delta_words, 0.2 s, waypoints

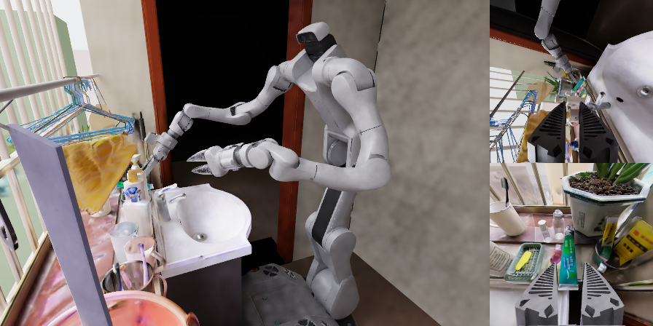R -515 503 1218, -60 75 -28, -40 1 91, 65. L -195 345 926, -76 32 56, 37 93 -4, 33. Base. Camera 620, 0 34 94, 100 0 0

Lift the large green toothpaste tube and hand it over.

R up 1 near 1 tipaway 0 open 2 L right 36 up 27 away 63 tipnear 9 cw 6 tipleft 7 open 1 B500500500
